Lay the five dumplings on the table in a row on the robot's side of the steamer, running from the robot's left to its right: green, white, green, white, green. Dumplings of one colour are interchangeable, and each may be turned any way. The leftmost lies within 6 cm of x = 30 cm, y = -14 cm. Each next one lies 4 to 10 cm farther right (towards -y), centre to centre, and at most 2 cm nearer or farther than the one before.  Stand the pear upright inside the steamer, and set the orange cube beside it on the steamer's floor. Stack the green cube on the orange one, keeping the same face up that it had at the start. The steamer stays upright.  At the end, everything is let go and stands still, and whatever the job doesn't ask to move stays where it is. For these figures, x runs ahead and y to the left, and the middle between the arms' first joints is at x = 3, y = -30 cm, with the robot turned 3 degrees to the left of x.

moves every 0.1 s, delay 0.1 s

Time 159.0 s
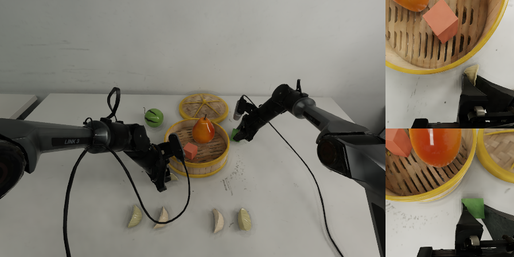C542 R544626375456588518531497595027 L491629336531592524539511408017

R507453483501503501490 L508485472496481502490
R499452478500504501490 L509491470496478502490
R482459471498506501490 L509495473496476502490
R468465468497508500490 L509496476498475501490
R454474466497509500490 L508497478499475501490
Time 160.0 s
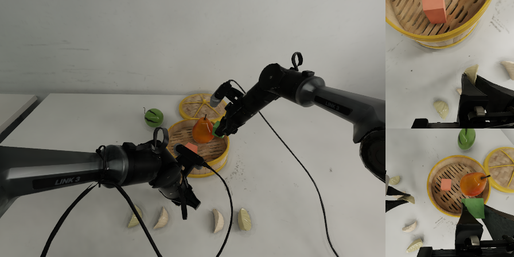C542 R518601352460588524549499587027 L501625318510594533586508449017

R457501484501507501490 L509498476502474501490
R464507490501506501490 L509498476502476501490
R477511498501504501490 L508499481503481500490
R488517504 L505500485502486501490
R496516505 L501500492502491501490
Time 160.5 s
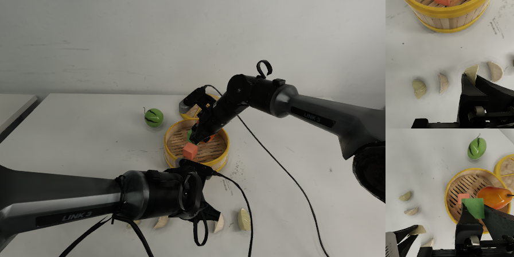C542 R502603347461588528555498584027 L506624309502593537597508476017

R500511504 L498500498501495502490
R501506503 L496500501501498502490
R501503503 L496500502
R501503502 L495500502
R500502501 L495500502
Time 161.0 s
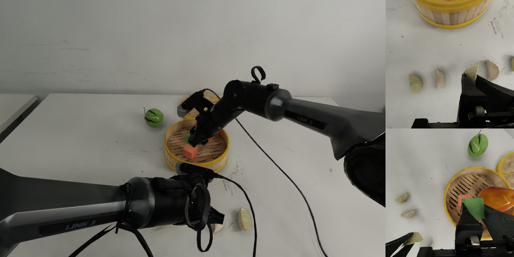C542 R502605348461588528555498583027 L506624308500593538598508479017

L496500501
L497500501
hold
hold
hold
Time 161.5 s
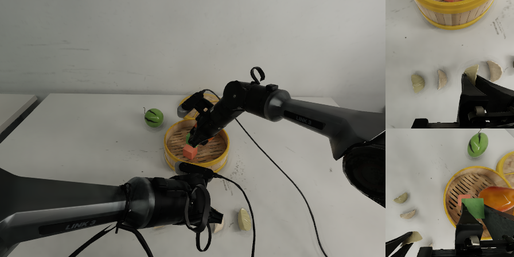C542 R502606348461588528555498583027 L505624308499592538597510480017

hold
R498507502 L500508500
R496514504 L500515501
R494518505 L500518501
R493518505 L501519501
R492513503 L502515502
R492507502 L502511502
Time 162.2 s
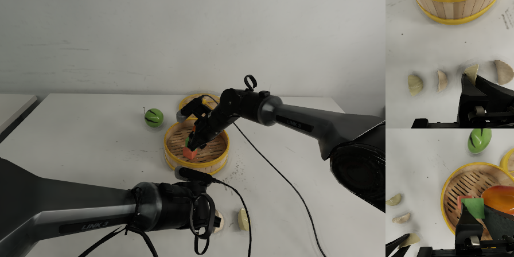C542 R501613350463589528556498583027 L504630308497592538597512480017

R494501502 L502506502
R495497502 L501503501
R496496501 L501502501
R496496501 L501502501
R496496501 L501502501
R496496500 L500502501
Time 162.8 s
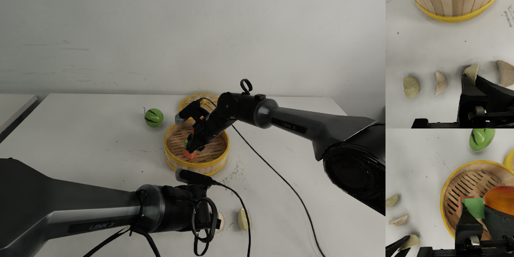C542 R501614350463588528556498583027 L505631308497592538597511480017

R497497500
R498498500
R499498500
hold
hold
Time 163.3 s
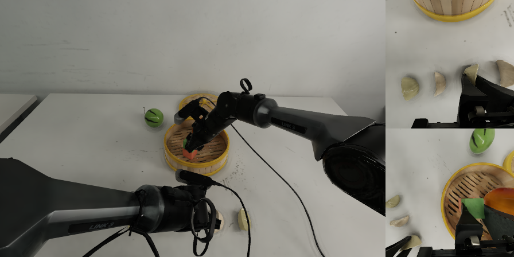C542 R500613350462588528556498583027 L505632308498592538597510479017

hold
R500499500500500500527 L500500500500500500538
R500499500500500500527 L500499500500500500538
R504490497500500500521 L500492498500500500529
R508480494 L500486496500500500509
R520463484499502499500 L496472492
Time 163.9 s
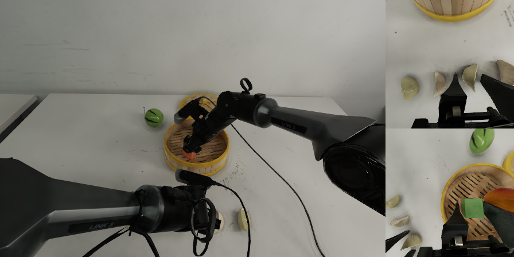C542 R500611350461588529556498583052 L505631308499592538597510480054

R532451474497503497500 L493459488499500499500
R547454463493508494500 L480453486497500498500
R558462457491512491500 L469454485495500496500
R565476450489516489500 L455463487494500495500
R568486446489518488500 L445472489493500495500
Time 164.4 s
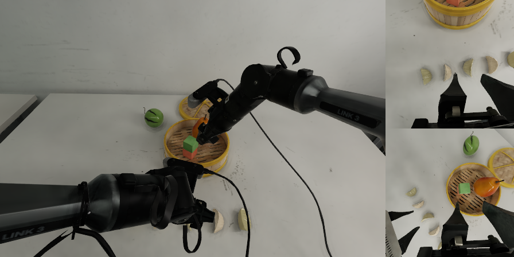C542 R514591337468591528563498578052 L497614305503593536598504480054

R570494444490519488500 L441480491493500495500
R570499444490519488500 L441483492493500495500
R567508448492517489500 L449486493493501496500
R563515451493515489500 L456488493494502496500
R548530466495511492500 L469491493496502497500
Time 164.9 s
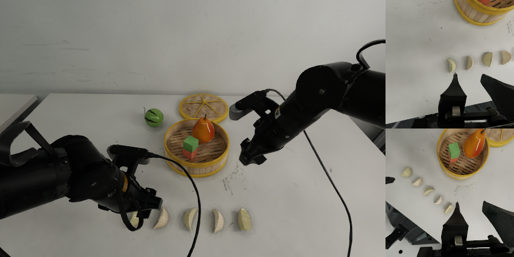C542 R538589317487596524579496562052 L472608303508596528599496483054

R533540480496508494500 L479493493497502498500
R518540494498505496500 L490495494
R509534503500503498500 L496497495
R506521504 L499498495
R506514502 L500498496
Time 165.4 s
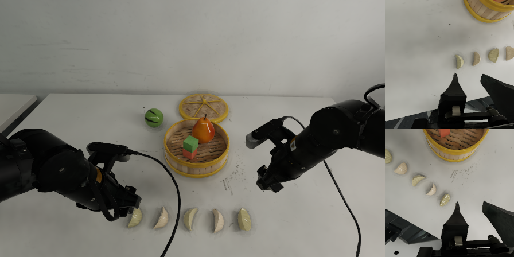C542 R545601313492597522582494557052 L467606303510596526598495482054

R506508500 L501498496
R506507499 L501498496
R506507499 L501498497
R506507499 L501498498
R506506499
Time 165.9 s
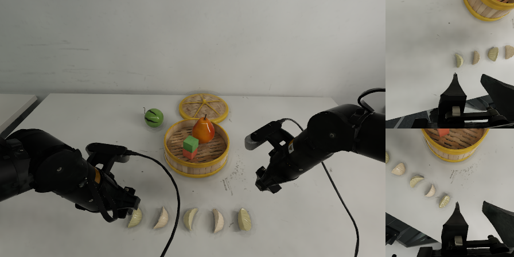C542 R545602313492597522582493557052 L467606302510596525598494482054

R504503499
R502501499
hold
hold
hold
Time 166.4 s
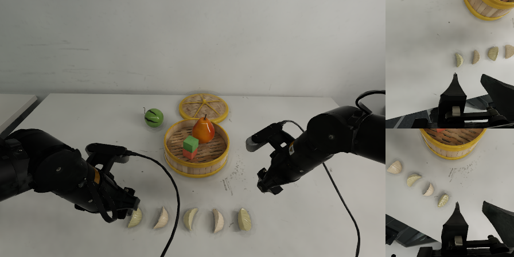C542 R546603313493597522582493556052 L467606301510596524598494482054

hold
hold
hold
hold
hold
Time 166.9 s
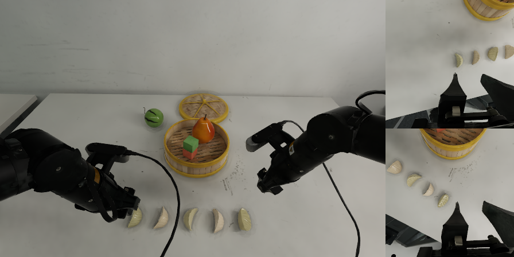C542 R546603313493597522582493556052 L467606302510596525598494482054

hold
hold
hold
hold
hold
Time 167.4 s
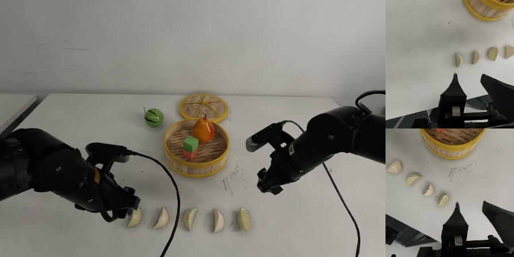C542 R546603313493597522582493556052 L467606302510596525598494482054

done
